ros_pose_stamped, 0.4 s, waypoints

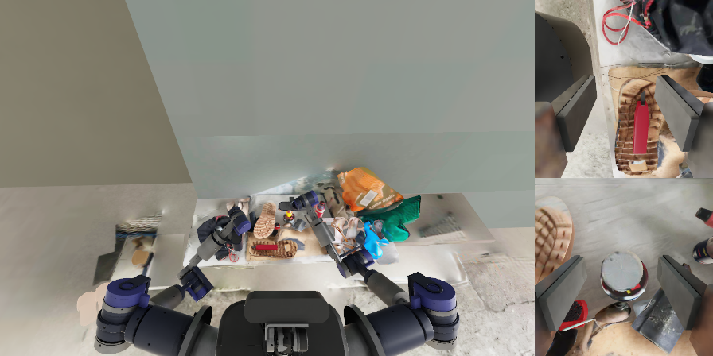R 678 -115 133, 50 2 -87, 3 -100 0, 54. L 430 167 170, 0 0 -100, 100 -1 0, 44. Camera -108 40 1339, 65 -1 -76, -1 -100 1
right_pose: {position: {x: 0.6780, y: -0.1153, z: 0.1334}, orientation: {x: -0.966, y: -0.013, z: -0.256, w: 0.005}}
right_gripper: {position: 0.0543}
left_pose: {position: {x: 0.4305, y: 0.1669, z: 0.1697}, orientation: {x: 0.712, y: 0.702, z: 0.000, w: 0.002}}
left_gripper: {position: 0.0436}

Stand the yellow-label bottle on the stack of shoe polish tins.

right_pose: {position: {x: 0.6524, y: -0.1236, z: 0.1719}, orientation: {x: -0.967, y: -0.013, z: -0.256, w: 0.005}}
right_gripper: {position: 0.0529}
left_pose: {position: {x: 0.4307, y: 0.1671, z: 0.1698}, orientation: {x: 0.713, y: 0.701, z: 0.000, w: 0.002}}
left_gripper: {position: 0.0419}
